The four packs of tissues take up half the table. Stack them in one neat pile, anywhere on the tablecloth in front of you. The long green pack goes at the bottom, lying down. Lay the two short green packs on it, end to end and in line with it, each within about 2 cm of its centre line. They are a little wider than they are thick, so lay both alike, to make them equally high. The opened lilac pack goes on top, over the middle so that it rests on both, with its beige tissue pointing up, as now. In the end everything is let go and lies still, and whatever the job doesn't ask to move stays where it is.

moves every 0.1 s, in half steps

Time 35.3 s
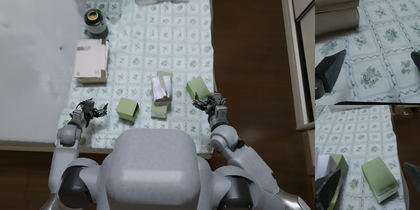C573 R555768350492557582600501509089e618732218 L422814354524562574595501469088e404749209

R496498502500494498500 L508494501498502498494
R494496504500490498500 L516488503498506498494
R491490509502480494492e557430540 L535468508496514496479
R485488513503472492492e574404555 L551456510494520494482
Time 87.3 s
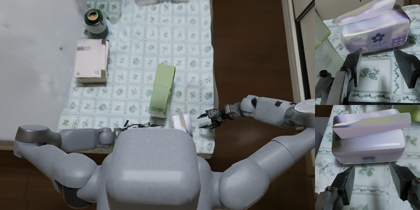C573 R553818323433574492487499599051e624684292 L504823315591534522513526404046e379729283

L496518502
Re511510485 L494522502
Re511512483 L496518502
L496512502
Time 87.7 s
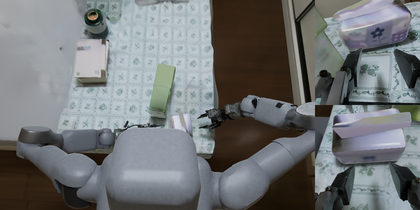C573 R553818323433574492487499599051e625685290 L504826315591534522514526405046e380731282

L496506500
L496502500
L498502500
L498502502
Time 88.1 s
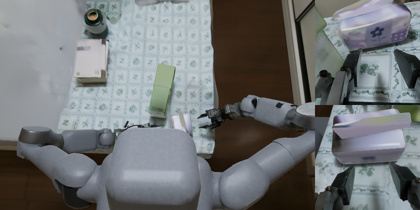C573 R553818323433574492487499599051e625685290 L504827315591534522514526405046e380731282

L496502502
L498502500
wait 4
R496508500 L508504503
R494516500 L516508505502502500500
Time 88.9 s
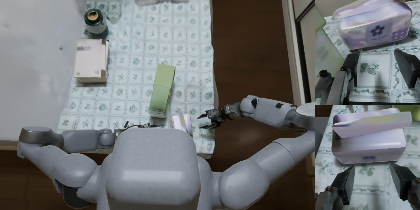C573 R553819323433574492487499599051e625686290 L505827315591534523514526405046e381732283

R484534497 L540514507
R476548494500502500500 L553520512
R475544490e489540509 L553516510
R477534490e494534502 L539512509
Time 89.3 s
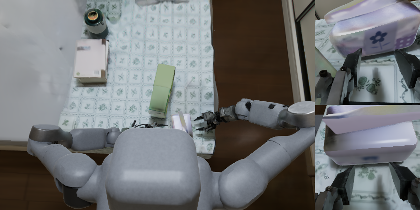C573 R549827322433574492488500599051e622691293 L514830317591534522513527405046e387737285

R476520496 L528508506e516520495
R478514498 L524506504500502500500e513518491
R478508498 L522504502
R478508498 L524502504
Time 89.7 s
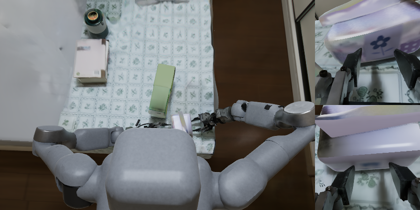C573 R545830322433574492488499599051e621694294 L519831318591534522513527405046e389740285

R478506496 L522502502
R478504496 L520502501
R482500497e500508496 L516500501
R484496495e502508494 L512498499
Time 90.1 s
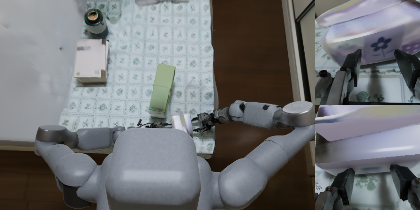C573 R544831322434575493488499599051e621695295 L520832319591535522513527405046e391741285

R484488495 L512490499
R484480495 L512482499
R482466495 L510466499
R482454497 L510452501
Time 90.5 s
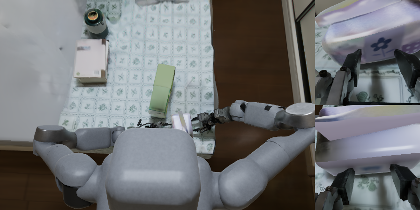C573 R544828322434575493489500599051e622694293 L520830318591536522513527405046e389740285

R486460497 L514454501e485490491
R486470497 L514462499e491496491
R486482495 L514474497
R486490495 L514482497
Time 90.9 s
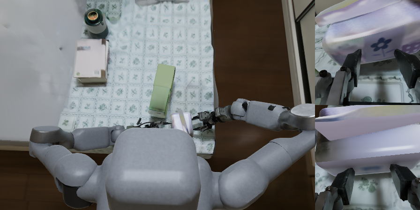C573 R544824322434575493489499599051e624691291 L520826319591536522513527405046e387738284

R486492495 L514486499
R486492495 L514486499
R486492495 L514486499
R486494495 L514486499
R486494495 L514486497
R486494495 L514486497
R486494495 L514486499
R486494495 L514486499
R486494495 L514486499
R486494495 L514486497
R486494495 L514486497
R486484495 L514476499
R486476495 L514468499
R486452497 L514444499
